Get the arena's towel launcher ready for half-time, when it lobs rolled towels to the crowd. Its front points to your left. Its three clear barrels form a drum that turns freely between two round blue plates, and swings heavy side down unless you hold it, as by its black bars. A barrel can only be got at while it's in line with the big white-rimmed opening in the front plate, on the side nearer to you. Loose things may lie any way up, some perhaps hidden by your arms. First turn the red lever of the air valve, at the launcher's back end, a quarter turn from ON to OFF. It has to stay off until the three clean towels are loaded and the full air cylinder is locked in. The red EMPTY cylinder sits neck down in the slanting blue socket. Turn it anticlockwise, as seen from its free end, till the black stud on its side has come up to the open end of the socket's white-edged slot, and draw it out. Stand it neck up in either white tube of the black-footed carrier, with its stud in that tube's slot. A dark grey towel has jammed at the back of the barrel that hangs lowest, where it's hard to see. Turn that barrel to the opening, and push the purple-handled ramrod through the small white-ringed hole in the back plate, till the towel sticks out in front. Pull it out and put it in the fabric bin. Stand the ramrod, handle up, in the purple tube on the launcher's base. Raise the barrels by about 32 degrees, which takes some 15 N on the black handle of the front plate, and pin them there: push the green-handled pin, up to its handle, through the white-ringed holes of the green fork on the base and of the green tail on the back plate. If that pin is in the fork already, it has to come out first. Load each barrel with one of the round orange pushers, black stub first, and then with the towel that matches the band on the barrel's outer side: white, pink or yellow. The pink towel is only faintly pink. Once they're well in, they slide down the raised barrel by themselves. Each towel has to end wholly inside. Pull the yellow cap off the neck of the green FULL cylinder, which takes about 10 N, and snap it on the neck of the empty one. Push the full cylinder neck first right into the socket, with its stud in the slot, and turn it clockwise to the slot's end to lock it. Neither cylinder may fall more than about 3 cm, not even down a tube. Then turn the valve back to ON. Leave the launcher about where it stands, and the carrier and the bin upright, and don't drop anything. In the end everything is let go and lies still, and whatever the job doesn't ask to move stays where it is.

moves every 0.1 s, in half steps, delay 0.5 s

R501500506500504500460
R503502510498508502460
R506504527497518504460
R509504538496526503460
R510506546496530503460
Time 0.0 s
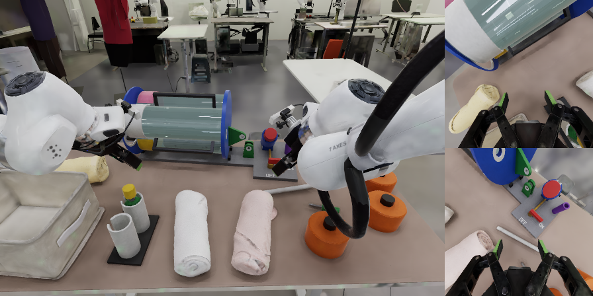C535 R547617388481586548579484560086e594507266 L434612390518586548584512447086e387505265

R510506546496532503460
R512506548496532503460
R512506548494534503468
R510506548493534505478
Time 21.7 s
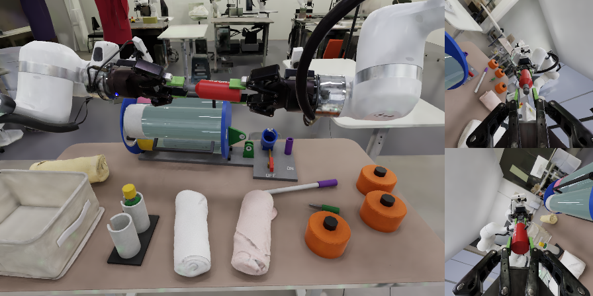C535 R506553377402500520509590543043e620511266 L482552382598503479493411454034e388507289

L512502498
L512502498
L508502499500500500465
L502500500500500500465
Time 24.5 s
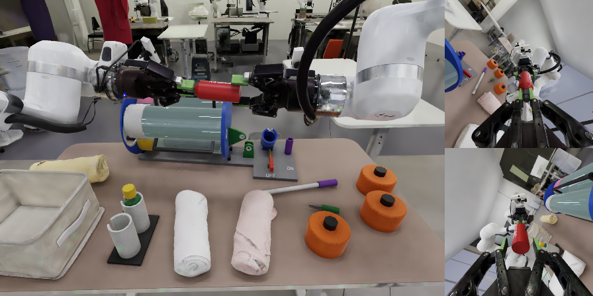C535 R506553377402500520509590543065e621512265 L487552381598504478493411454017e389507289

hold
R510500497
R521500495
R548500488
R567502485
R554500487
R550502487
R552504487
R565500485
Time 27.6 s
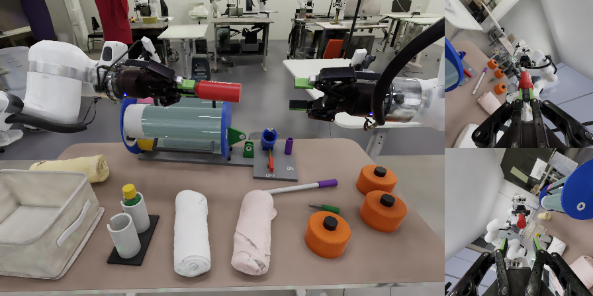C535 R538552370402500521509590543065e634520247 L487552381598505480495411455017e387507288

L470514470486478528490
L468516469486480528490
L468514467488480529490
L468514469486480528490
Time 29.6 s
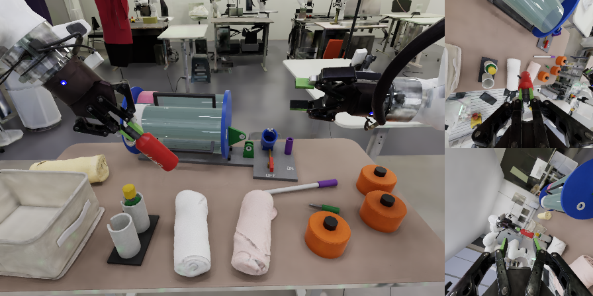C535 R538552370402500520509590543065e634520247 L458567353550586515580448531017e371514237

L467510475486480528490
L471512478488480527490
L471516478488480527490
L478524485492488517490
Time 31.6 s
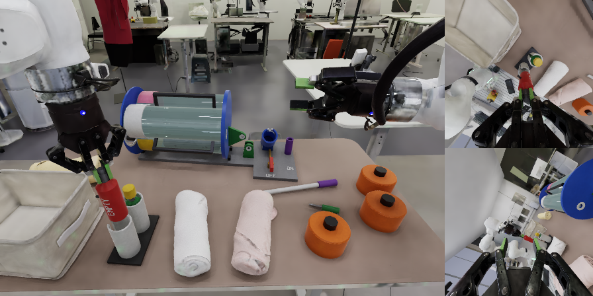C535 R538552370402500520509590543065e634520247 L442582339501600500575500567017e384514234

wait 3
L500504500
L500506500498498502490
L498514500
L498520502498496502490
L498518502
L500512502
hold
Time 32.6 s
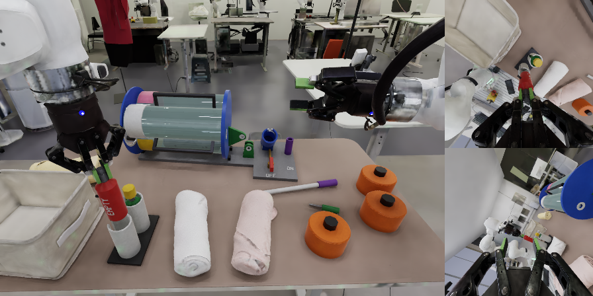C535 R538552370402500520509590543065e634520247 L442582339500600500575499567017e384514234

hold
L502504500
L502508500
L502512500
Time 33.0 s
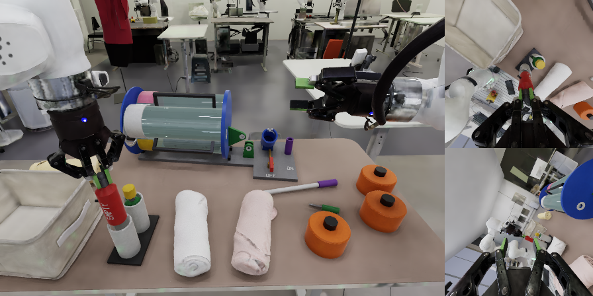C535 R538552370402500520509590543065e634520247 L441585339500600499573501568017e384514234

L504514501
L504516501
L504512501
L502508500
L502508500
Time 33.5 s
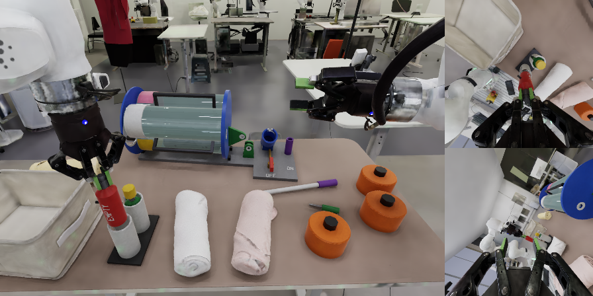C535 R538552370402500520509590543065e634520247 L441587339499600499573501568017e384514234

L502508500
L502504500
hold
hold
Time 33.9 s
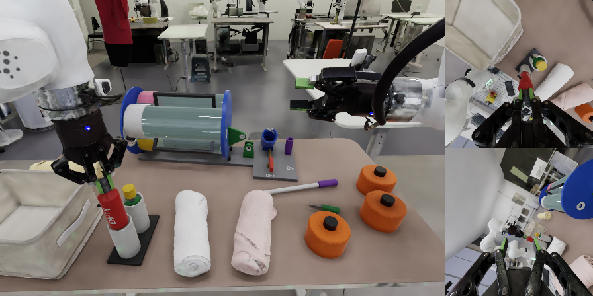C535 R538552370402500520509590543065e634520247 L441589340499600499573501568017e384513234

hold
hold
L502506498
L502514498
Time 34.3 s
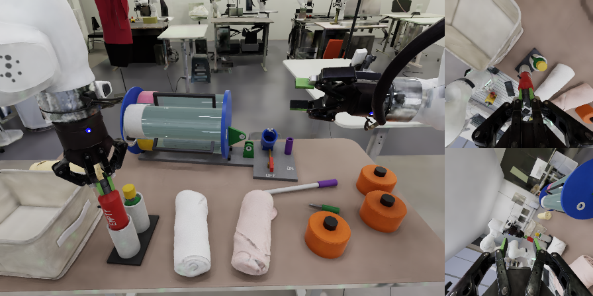C535 R538552370402500520509590543065e634520247 L441590340499600499573501568017e385513234

L500530500
L502542502
L502552500
L502554500
L502532500
L502526500
L502526500
L500534500
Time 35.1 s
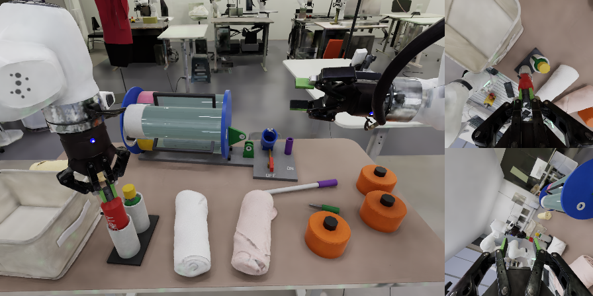C535 R538552370402500520509590543065e634520247 L441597339499600499573501568017e385513235

L502528500
L502518500
L502516500
L500516500
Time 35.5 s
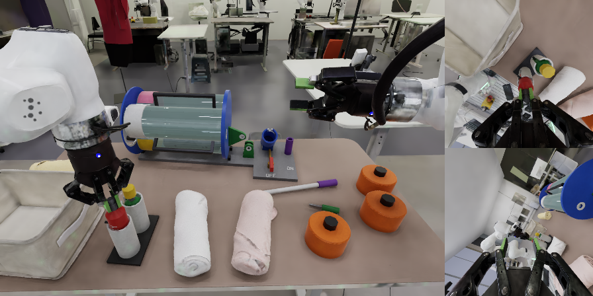C535 R538552370402500520509590543065e634520247 L441604339499600499573501568017e385512236

L500516500
L502516500
L502516500
L502508500
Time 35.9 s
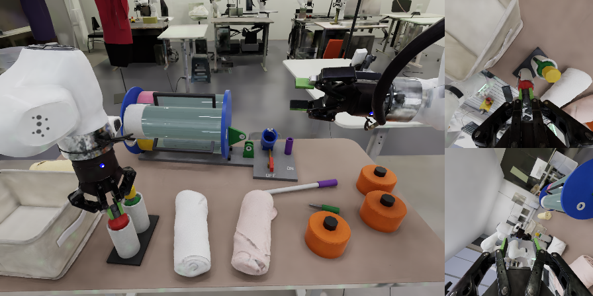C535 R538552370402500520509590543065e634520247 L441609339499600499573501568017e386512238

hold
hold
hold
L502500500500500500523
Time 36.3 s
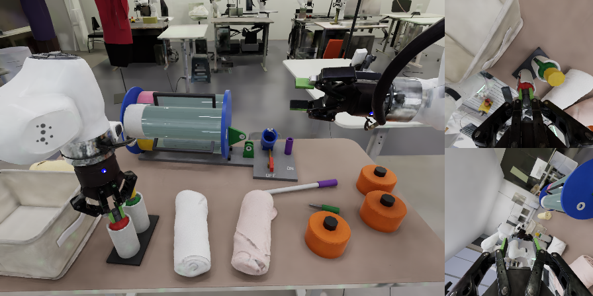C535 R538552370402500520509590543065e634520247 L441612340499600499573501568017e386511239

L502500498500500500523
L500500500500500500523
L498502498500498500514
L498502500500498500505
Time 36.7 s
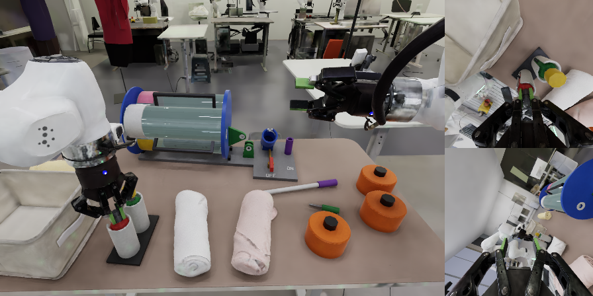C535 R538552370402500520509590543065e634520247 L441613340499600499573501568017e387511239

hold
hold
hold
hold
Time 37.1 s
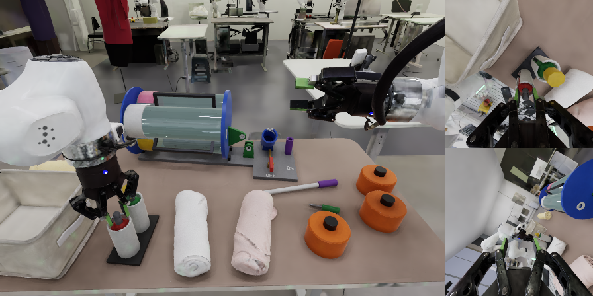C535 R538552370402500520509590543065e634520247 L441612340500600499573501568037e387511239

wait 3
L500490498
L500478498
L502452502
L501434506
L502438529498506502508
L506454547500508502508
L507480555498506502506
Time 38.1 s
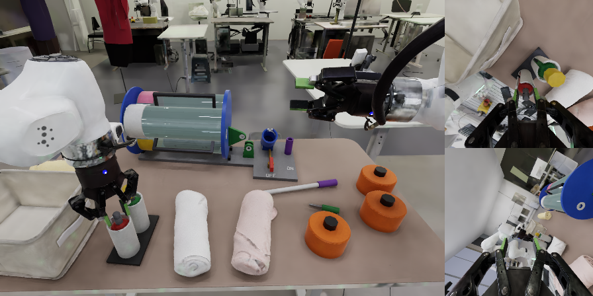C535 R538552370402500520509590543065e634520247 L441612340500600500573500568039e386511239

L504494543498506500500
L502498531500506500500
L503496525
L503498521
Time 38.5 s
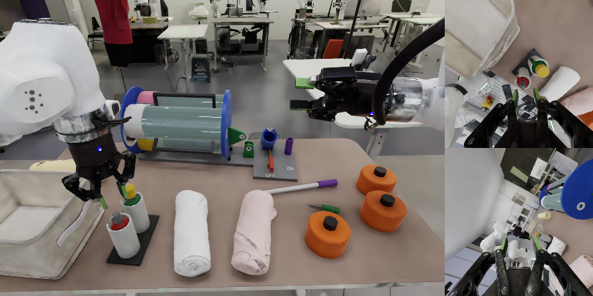C535 R538552370402500520509590543065e634520247 L442600343500600500575500567044e386512238

L501500520500502502500
L500500512
L501498510
L500498512500502500500
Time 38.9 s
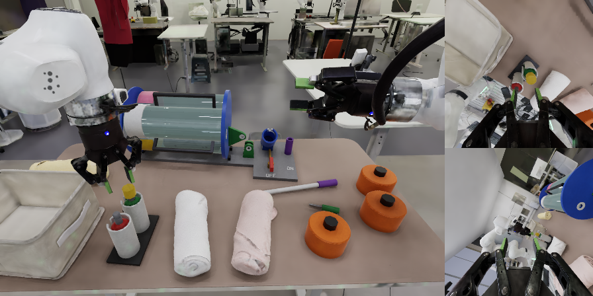C535 R538552370402500520509590543065e634520247 L443598351500600500577500564047e389509246

L502500518
L502500516
L501500510
hold
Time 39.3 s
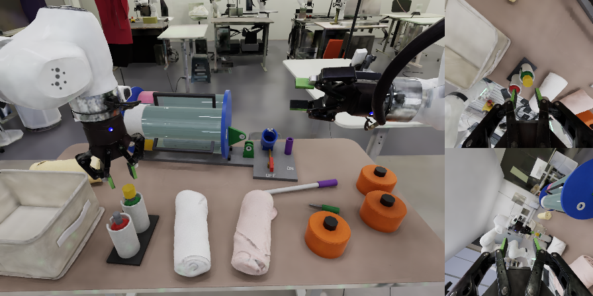C535 R538552370402500520509590543065e634520247 L443598354500600500578500563047e390508249

hold
hold
L498506502500502500500
L498514502
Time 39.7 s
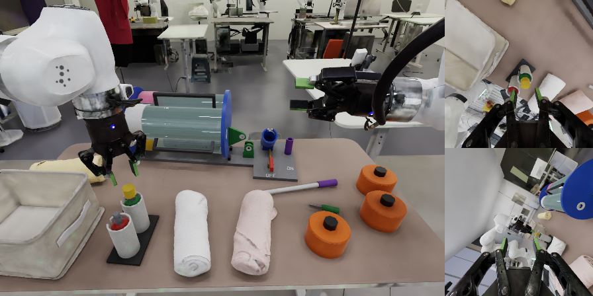C535 R538552370402500520509590543065e634520247 L444598357500600500578500562047e391507251

L496528501500502500500
L498534502
L499530504
L502522502
L500518500500502500500
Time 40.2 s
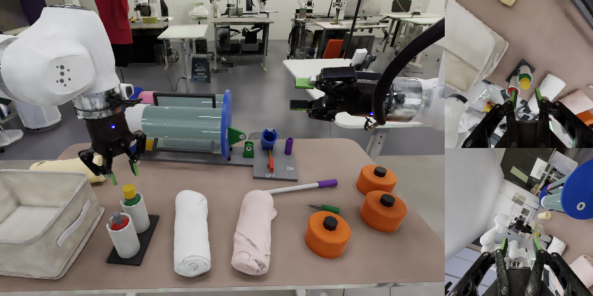C535 R538552370402500520509590543065e634520247 L444598357500600500579500562047e391507252

L500518500
L502516502
L502514502
L502514500
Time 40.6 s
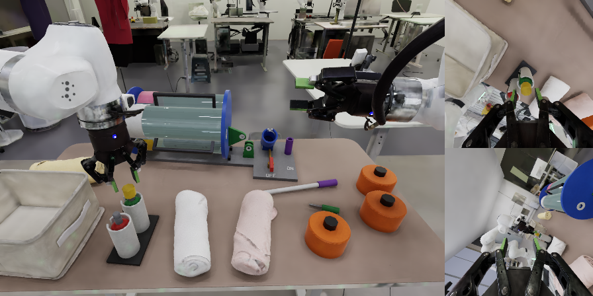C535 R538552370402500520509590543065e634520247 L443604357500600500579500561047e391507253

L500516500
L502510500500500500460
L502504500500500500460
L502500500500500500460
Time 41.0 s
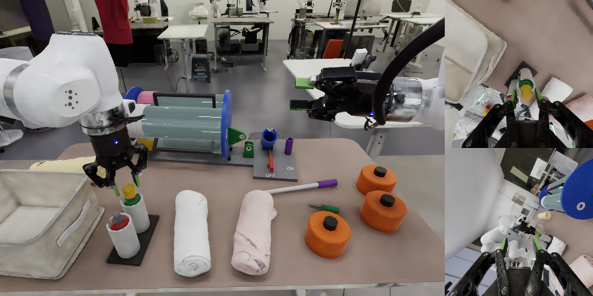C535 R538552370402500520509590543065e634520247 L443607357500600500580500560047e391507255

L502500500500500500465
L502500500500500500471
L502500500500500500471
L502500500500500500471
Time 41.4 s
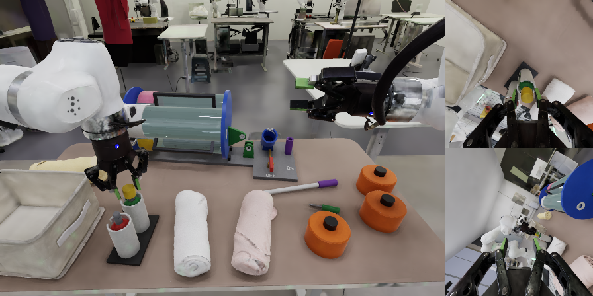C535 R538552370402500520509590543065e634520247 L443610357500600500580500560039e392506255

hold
hold
hold
hold
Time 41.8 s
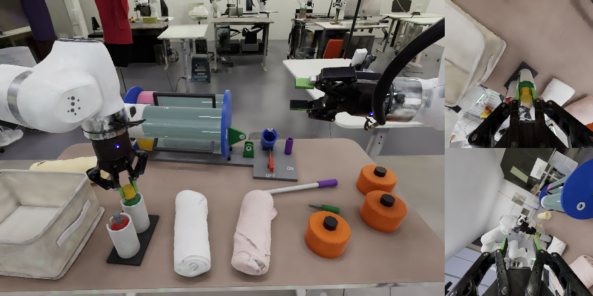C535 R538552370402500520509590543065e633520247 L443610357500600500580500560028e392506255

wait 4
R500506512504498499500 L500492500
R501510522508496499500 L500484500
R500518542512492498500 L498462498
R501522555517490496500 L496444497
R502520547512490498500 L496428497
R500512528508494499500 L496428497
R504506513 L496444499
R503502504 L498444500
L500438502502504498490
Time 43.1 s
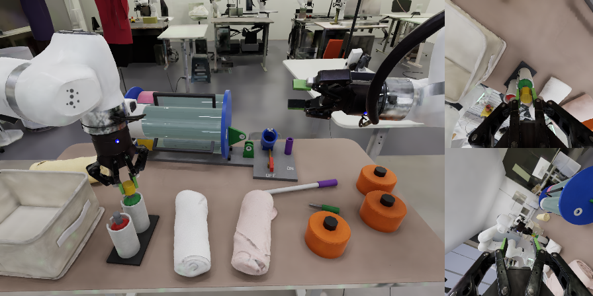C535 R538555376402500517509586550065e631517254 L443605358500600500580500560028e391507254

L500440502
L507456505507508491490
L519468511510514483490
L528474516515520476490
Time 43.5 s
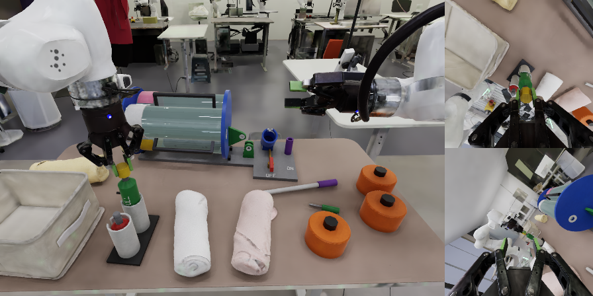C535 R539558382401500514508583555065e628514263 L444592358500600500580500560028e390507251

L528482516517522476490
L530490518520520474490
L530488518518520474490
L530486516518522474490
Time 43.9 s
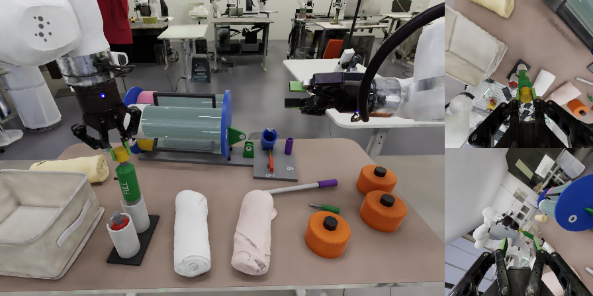C535 R538558382401500514508583555065e627514264 L445581359505600504582494556028e389508249

L532486518518522474490
L530486518520522474490
L530484518520522474490
L530484516518522474490
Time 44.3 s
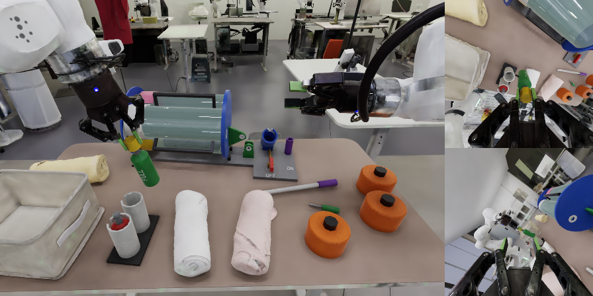C535 R538558382401500514508583555065e628514264 L452577363523596515587473541028e385509246

L532486518518522474490
L532486520518520474490
L534484521518520474490
L532484518520522474490
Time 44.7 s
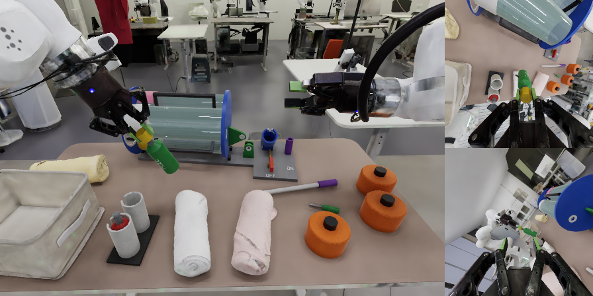C535 R538558382401500514508583555065e628514264 L459574368543588522586453521028e380509246

L532484520520522472490
L532484520518522472490
L531482522518522474490
L531480522520522474490
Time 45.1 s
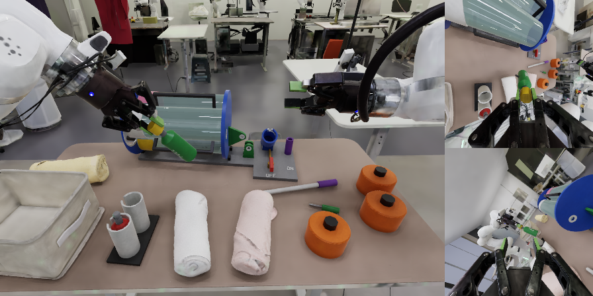C535 R538558382401500514508583555065e628514264 L465571371561575524578437501028e374509250

L532480520520522472490
L532482520518522472490
L531480522518522474490
L533480523518522474490
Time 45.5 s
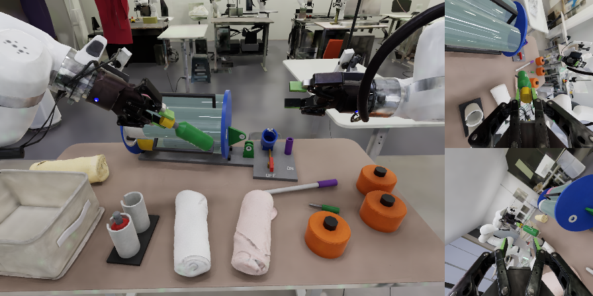C535 R538558382401500514508583555065e628514264 L472569375577560522563425480028e370508259

L531480522518520472490
L529480522520520472490
L529480522520522474490
L530480520517520476490
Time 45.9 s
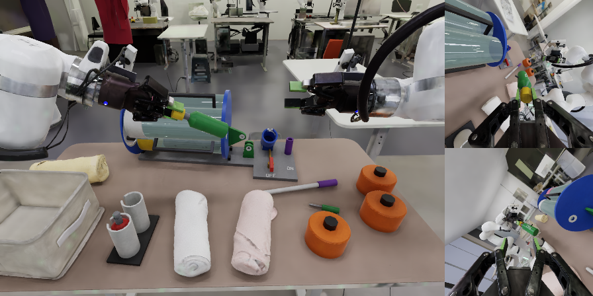C535 R538558382401500514508583555065e628514264 L479566379590542515544419461028e370507269

L523482521515516478490
L518484515511512481490
L513486512508512485490
L511486510508510487490
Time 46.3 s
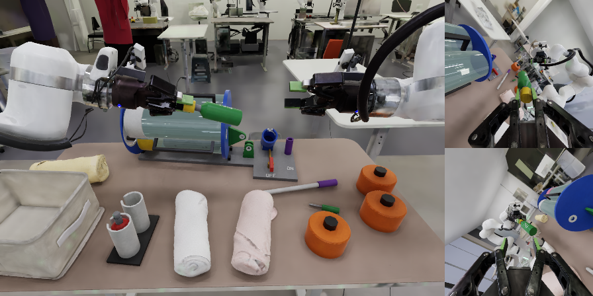C535 R538558382401500514508583555065e628514264 L485562383597524505522420444028e376506278

L511488510508508489490
L509488509508506489490
L505488507505506491490
L503490506505504493490
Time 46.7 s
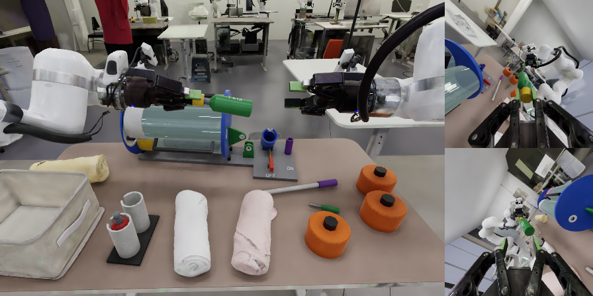C535 R538558382401500514508583555065e628514264 L490560386599510495505424436028e387507286

L505490507507504493490
L503490504505504493490
L499494504
L496492503
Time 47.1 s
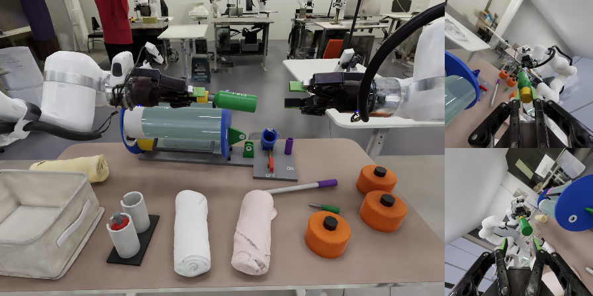C535 R538558382401500514508583555065e628514264 L493559387599504489496427432028e394508290

L496490501
L496492499
L496492499
L496494499
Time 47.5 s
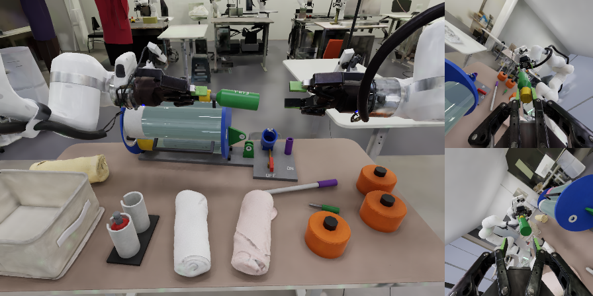C535 R538558382401500514508583555065e628514264 L494559388599502486491429430028e398509292

hold
hold
hold
hold
